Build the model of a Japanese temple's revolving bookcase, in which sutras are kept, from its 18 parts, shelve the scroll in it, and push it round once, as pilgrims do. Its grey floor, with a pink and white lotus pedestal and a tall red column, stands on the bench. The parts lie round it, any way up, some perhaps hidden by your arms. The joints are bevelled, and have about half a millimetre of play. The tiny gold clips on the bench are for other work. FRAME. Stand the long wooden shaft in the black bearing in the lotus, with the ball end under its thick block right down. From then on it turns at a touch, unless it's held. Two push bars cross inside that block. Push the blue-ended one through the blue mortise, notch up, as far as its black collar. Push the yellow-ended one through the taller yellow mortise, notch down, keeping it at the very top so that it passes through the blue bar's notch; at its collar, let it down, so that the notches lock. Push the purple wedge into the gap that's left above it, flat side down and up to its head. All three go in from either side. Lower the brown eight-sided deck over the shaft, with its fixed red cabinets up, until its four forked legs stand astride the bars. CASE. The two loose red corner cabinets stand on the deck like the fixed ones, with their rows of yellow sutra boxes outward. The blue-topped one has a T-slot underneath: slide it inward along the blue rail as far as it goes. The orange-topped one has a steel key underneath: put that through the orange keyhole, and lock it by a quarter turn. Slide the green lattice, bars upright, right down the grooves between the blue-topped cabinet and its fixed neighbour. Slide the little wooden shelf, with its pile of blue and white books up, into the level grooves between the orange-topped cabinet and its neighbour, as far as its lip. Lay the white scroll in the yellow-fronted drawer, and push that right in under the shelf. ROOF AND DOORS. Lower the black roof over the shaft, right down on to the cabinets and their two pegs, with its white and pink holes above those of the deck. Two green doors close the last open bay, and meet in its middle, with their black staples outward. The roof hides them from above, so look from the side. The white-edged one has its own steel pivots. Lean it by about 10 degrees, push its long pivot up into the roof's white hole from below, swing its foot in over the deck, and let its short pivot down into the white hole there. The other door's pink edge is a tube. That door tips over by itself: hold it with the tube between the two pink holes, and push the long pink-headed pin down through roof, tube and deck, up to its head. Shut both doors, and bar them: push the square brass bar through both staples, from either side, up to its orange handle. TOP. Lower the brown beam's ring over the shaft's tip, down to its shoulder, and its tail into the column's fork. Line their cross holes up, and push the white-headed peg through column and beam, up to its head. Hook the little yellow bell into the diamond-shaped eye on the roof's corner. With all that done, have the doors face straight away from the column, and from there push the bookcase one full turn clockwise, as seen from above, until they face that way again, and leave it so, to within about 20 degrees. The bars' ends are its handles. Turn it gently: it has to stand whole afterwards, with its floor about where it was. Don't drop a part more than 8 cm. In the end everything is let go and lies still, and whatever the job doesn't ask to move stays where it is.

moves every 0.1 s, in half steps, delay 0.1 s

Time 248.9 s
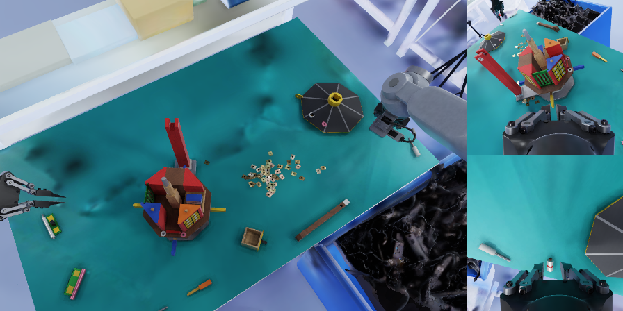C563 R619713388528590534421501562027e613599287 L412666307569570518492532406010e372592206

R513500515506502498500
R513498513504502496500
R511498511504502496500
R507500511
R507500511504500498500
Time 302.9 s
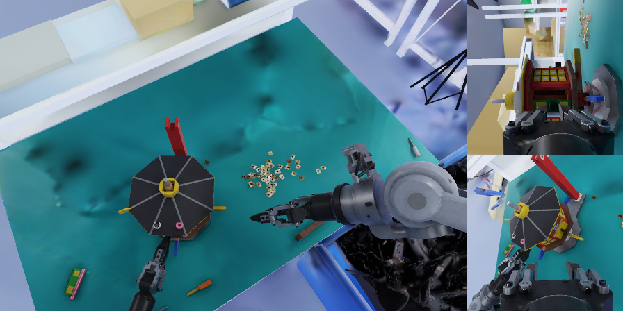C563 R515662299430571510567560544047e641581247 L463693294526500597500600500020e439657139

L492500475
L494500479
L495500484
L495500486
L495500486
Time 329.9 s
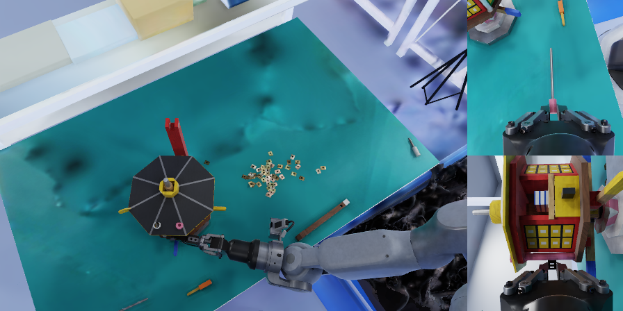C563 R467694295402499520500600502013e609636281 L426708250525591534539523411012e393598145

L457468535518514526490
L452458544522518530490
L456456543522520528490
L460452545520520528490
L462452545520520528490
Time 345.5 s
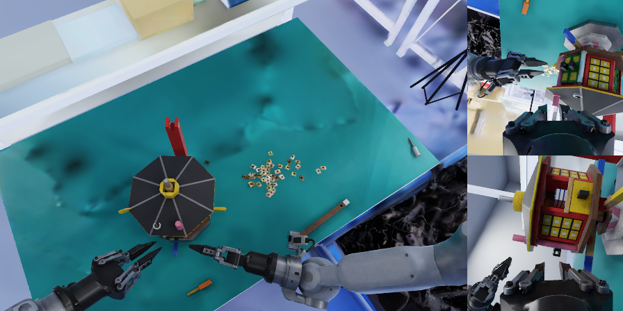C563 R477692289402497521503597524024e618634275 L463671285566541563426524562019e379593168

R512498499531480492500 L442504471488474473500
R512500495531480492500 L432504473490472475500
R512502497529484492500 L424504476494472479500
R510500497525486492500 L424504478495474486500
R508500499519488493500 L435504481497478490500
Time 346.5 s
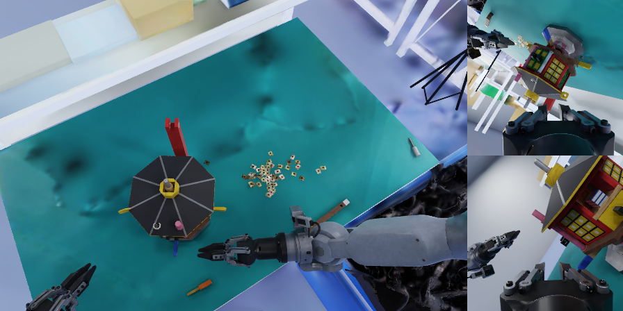C563 R482692285400505493500578562024e618622281 L431669274546528584418550528019e393584148

R511506489527482492500
R513506493531480492500
R513508493531480492500
R511512491531480492500
R511512493531480492500
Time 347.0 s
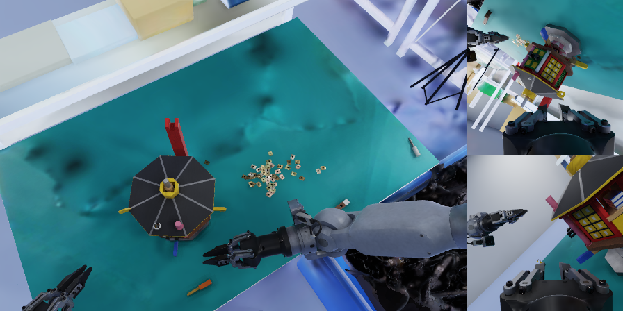C563 R485694282403515479493562578024e617617283 L430669274546528584418551527019e393583148

R513514493531480492500
R513516493531480492500
R511520491531480492500
R509520491531478492500
R509522491531478492500
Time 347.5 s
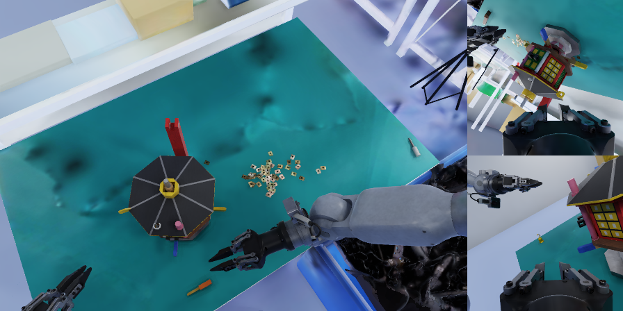C563 R489699279410529468481540590024e614611286 L430669274546528584418551527019e393583148

R508524495531480492500
R509528493529480492500
R507528491529478492500
R505530492529480494500
R502528494524482496500
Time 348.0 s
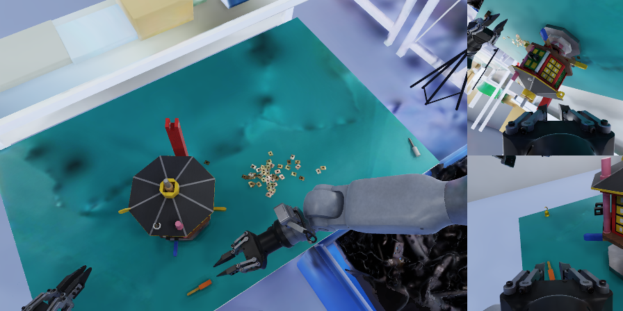C563 R491707277419545462465517592024e610606289 L430669274546528584418551527019e393583148

R502522494518486495500
R500516498514490497500
R500514498510492497500
R500512498508494497500
R500510500508494499500
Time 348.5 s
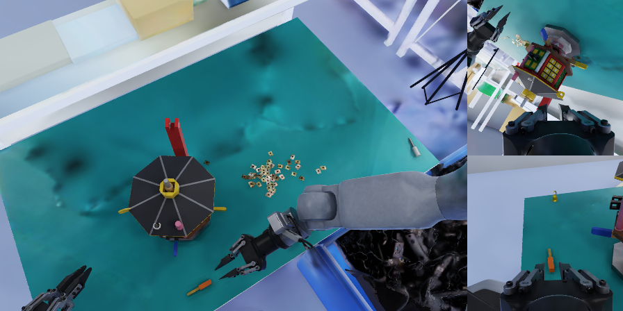C563 R492712276425553461457505590024e606604292 L430669274546528584418551527019e393583148

R500510498508494499500
R498510498508494499500
R500510498508494499500
R498506498504496498500
hold
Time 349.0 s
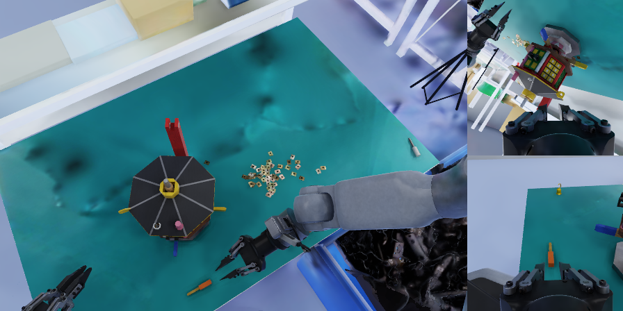C563 R493715276427557461452500588024e604604293 L430669274546528584418551527019e393583148

hold
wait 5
R489516493
R475532486
R472538480
R473534484
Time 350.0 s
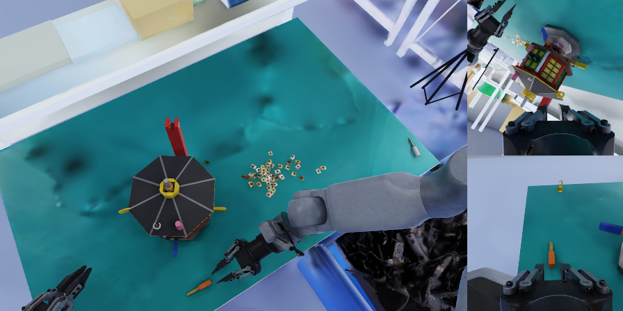C563 R489719274428557461452500588024e601607294 L430669274546528584418551527019e393583148

R479524490
R485518493
R490510497
R496506500
R498502502502500500476
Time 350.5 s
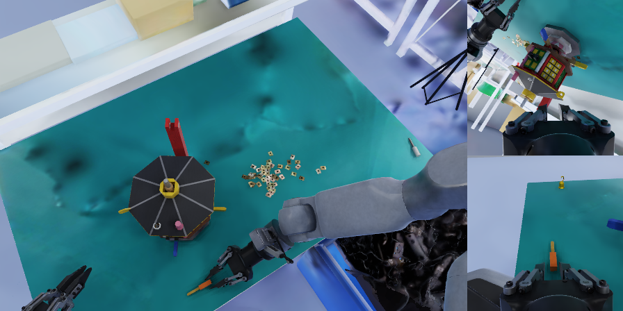C563 R486724271428557460452500588024e597611296 L430669274546528584418551527019e393583148

R498502502502500500476
R498500500500500502484
R498500498500500502490
R500502500500500500490
R500500502500500500490
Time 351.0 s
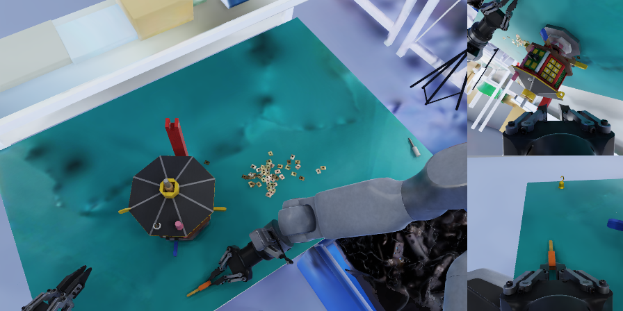C563 R485724271428557461452500588010e597611296 L430669274546528584418551527019e393583148

R500488502
R500478502
R500448502
R500424500
R496444500
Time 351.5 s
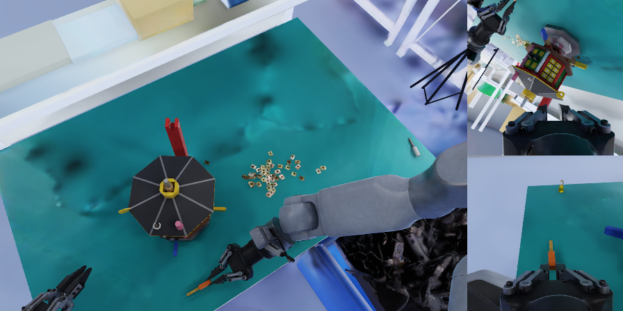C563 R486718272428557461452500588010e599608295 L430669274546528584418551527019e393583148

R498478498
R502498496
hold
hold
R502494504484506497490
R503488508470510494490
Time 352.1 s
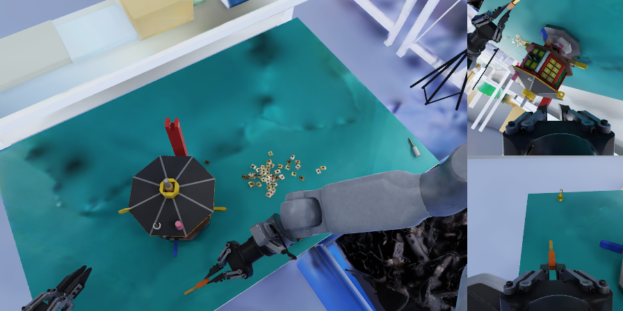C563 R485712271428556460452502588010e600604295 L430669274546528584418551527019e393583148

R503490518469510491490
R501490518467510491490
R499488518466510493490
R501490518466510493490
R501490518466510493490
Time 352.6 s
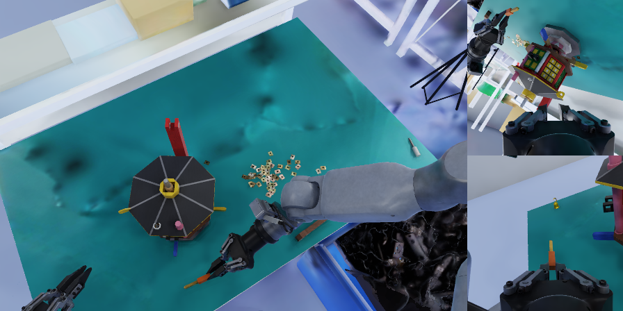C563 R486709274427547450461532586010e599607295 L430669274546528584418551527019e393583148

R501490518466510493490
R501490516467512491490
R499490516467512491490
R499488514466510493490
R501488516466510493490
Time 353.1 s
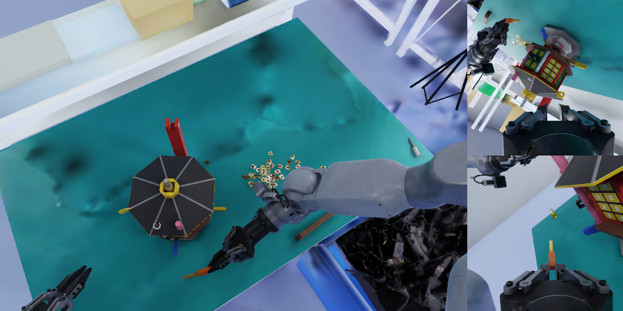C563 R486705277425535444473560575010e598611295 L430669274546528584418551527019e393583148

R501490516466510493490
R501490516466510493490
R501490516467510491490
R501488516467510491490
R499488514466510493490
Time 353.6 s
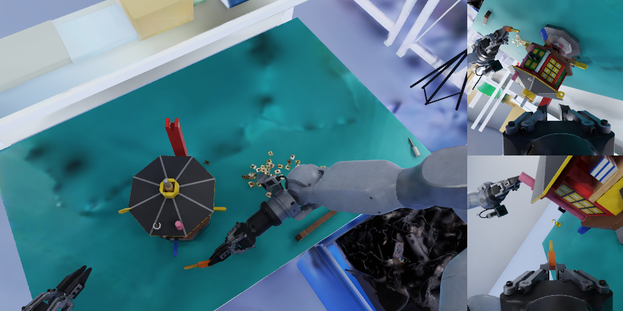C563 R487701280422522442483582554010e596616295 L430669274546528584418551527019e393583148

R501490514466510493490
R501490514467510491490
R501490514465510491490
R501490512464510493490
R503492510466510493490
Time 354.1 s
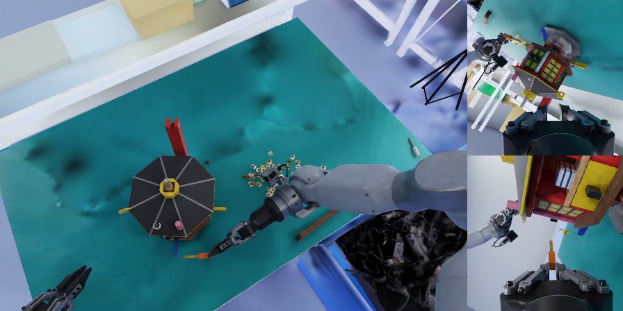C563 R487697284418509444493596526010e595620295 L430669274546528584418551527019e393583148

R503490512467510491490
R503490512465510491490
R499496518480506496490
R494502520494502500490
R490502519
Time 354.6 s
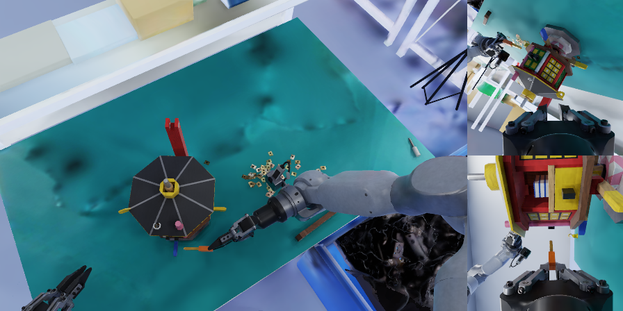C563 R487694288414501449499600502010e595622294 L430669274546528584418551527019e393583148

R493500511
R493500509
R493500509
R493500511e481492509
R493500511e481492509
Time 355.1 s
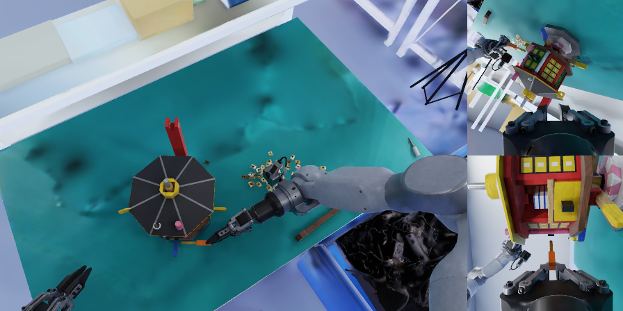C563 R486694291414500449499600502010e593623295 L430669274546528584418551527019e393583148

R495502512
R495502512
R498502506
hold
hold
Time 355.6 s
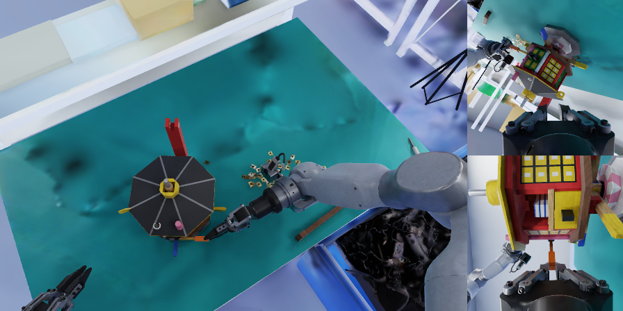C563 R485694293414500449499600502010e590622296 L430669274546528584418551527019e393583148

hold
L504504502500504502500e496502504
L510512505502514506500e483510517
L517522509505526512500e467520536
L521534516507538519500e453530556
L524544522508550525500e444540576
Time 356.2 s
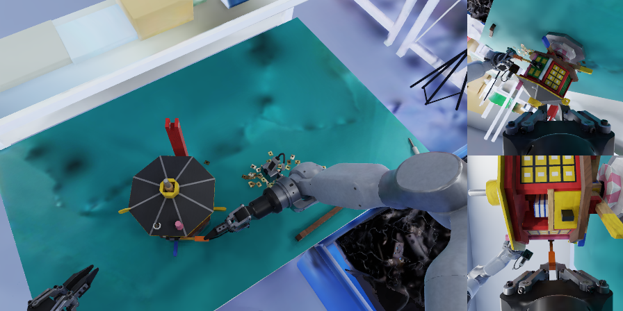C563 R485694293414500449499600502010e590622296 L433673275555530578420546539019e388586154

L520556530508558529500e440546596
L513562539509560533500e441548614
L504566548509564537500e448548628
L495568558509564539500e457546639
L484562575511562541500e470542648
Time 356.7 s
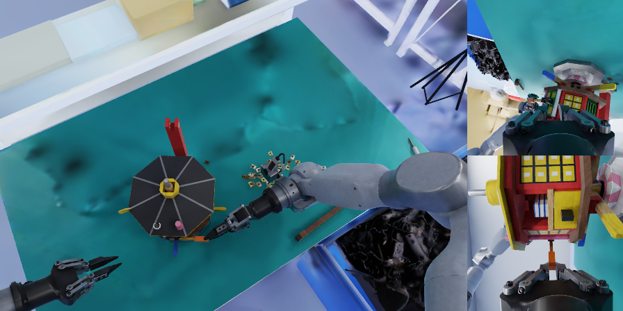C563 R485694293414500449499600502010e590622296 L439689281579545542444522580019e375597180

L479556585511558541500e484538649
L476546596509550541500e498530646
L474534602509544539500e509520641
L476520604509538537500e518514630
L480510599507530533500e523510612
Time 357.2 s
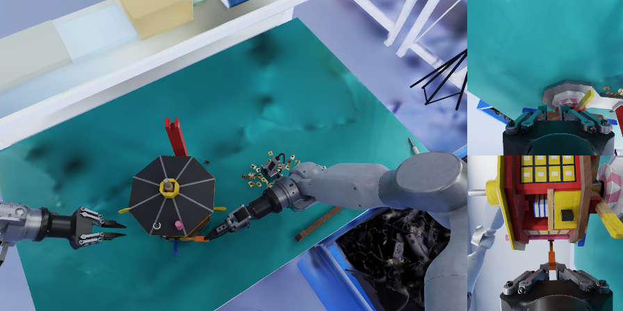C563 R485694293414500449499600502010e590622296 L435702301570571509485503599019e373605216

L485500585506524527500e525506590
L489496565505516518500e521504566
L493496542503508510500e513502537
L495498518e505500514
L496498506
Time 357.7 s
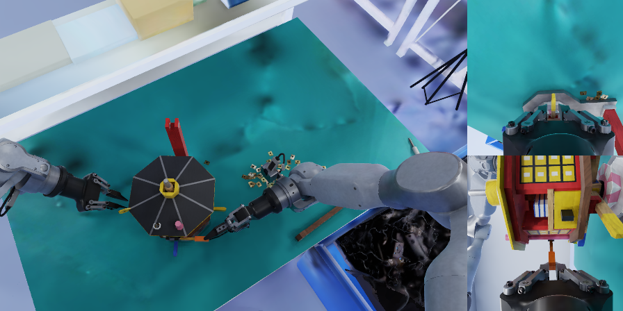C563 R485694293414500449499600502010e590622296 L433702317558581501501498600019e377607234

L498498502
hold
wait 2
L508512501
L516524501
L514520497
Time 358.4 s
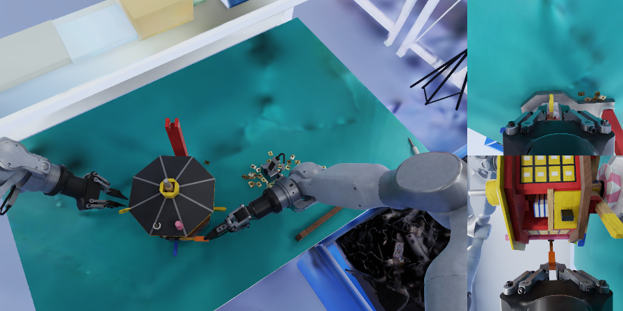C563 R485694293414500449499600502010e590622296 L434703318558582501501498600019e378607235

L512520497
L512520501
L512522497
L506512498
L506510498
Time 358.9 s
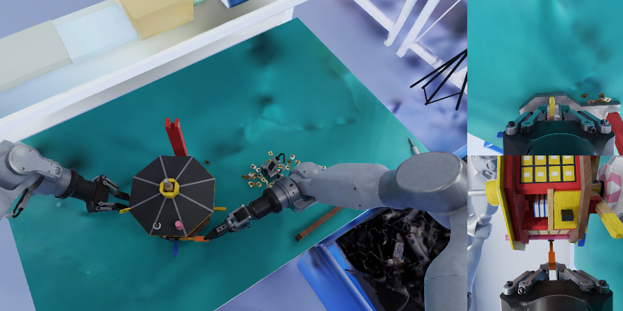C563 R485694293414500449499600502010e590622296 L437708317558582501501498600019e379608237

L508512501
L508514499
L506512498
L506512498
L506512500
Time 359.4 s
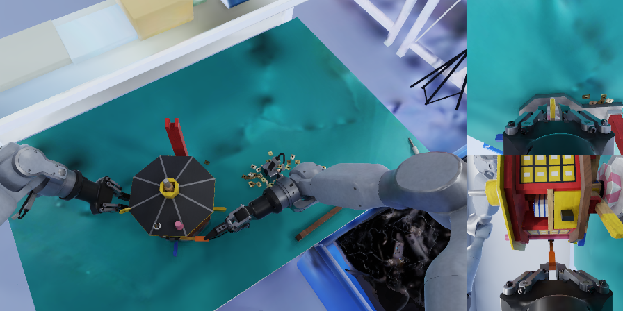C563 R485694293414500449499600502010e590622296 L438710317558582501501498600019e379609238

L504510498500502500494
L500506500500502500494
L498502500500500502495
hold
hold
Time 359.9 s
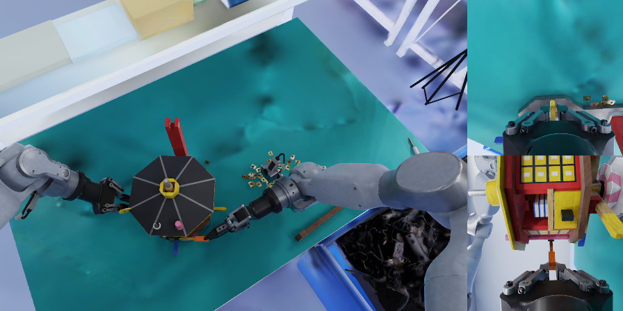C563 R485694293414500449499600502010e590622296 L439711317557582500502498600013e379610238

hold
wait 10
R498500502502502500490
R498502504
hold
hold
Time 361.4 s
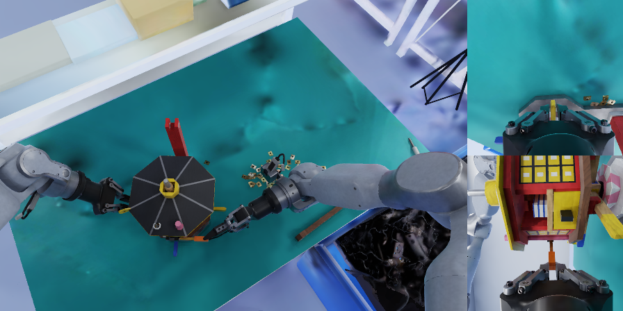C563 R484694293414501449499600503011e590622296 L439711317557582501502498600013e379609238

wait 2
R496498502
R492498501
R490498501
R488500499
R488500499
R486500499
R490500501
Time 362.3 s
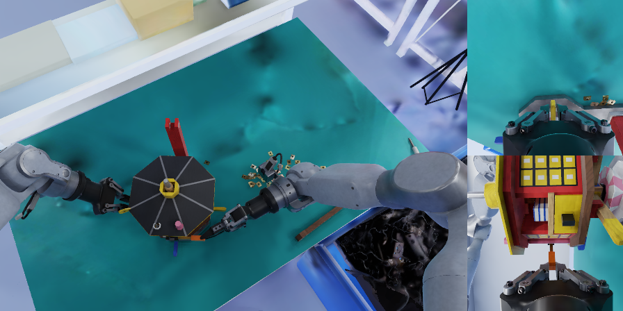C563 R482694293414501450499600503011e589623297 L439711317557582501502498600013e379609238

R494500500
hold
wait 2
R494500500
R492500499
R492500499
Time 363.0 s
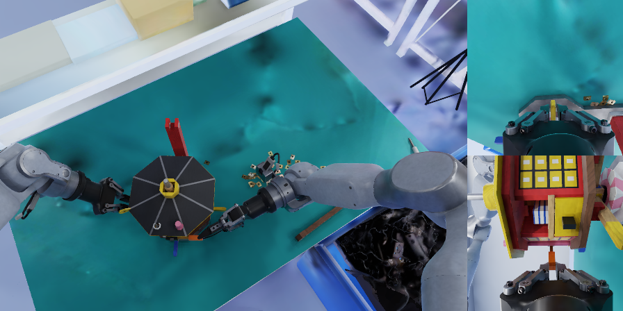C563 R481694293414501450499600503011e588623297 L439711317557582501502498600013e379609238

R492500501
R490500501
R490500501
R490500499
R490500499
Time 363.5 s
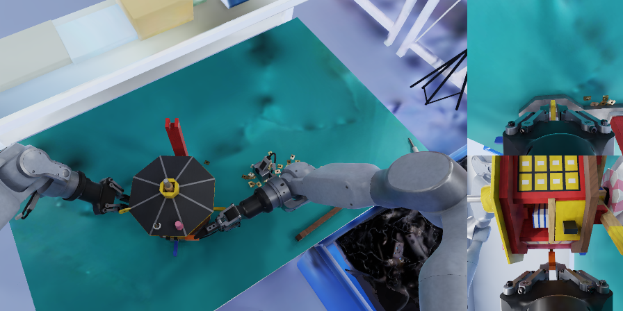C563 R479694293414501450499600503011e587623297 L439711317557582501502498600013e379609238

R490500499
R488500501
R488500501e483496507
R488500501e483494507
R494502500
